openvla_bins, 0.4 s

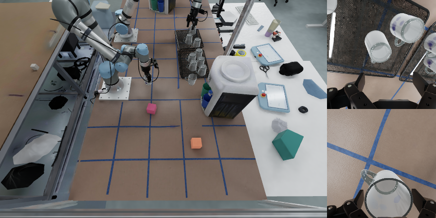R -137 -264 1228, 2 48 88, 38 81 -45, 87. L 259 -790 1384, -16 73 67, 41 66 -63, 87. Camera 1004, -2 -48 -88

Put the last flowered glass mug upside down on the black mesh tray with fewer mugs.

128 128 129 128 127 128 103 125 123 118 82 126 150 255
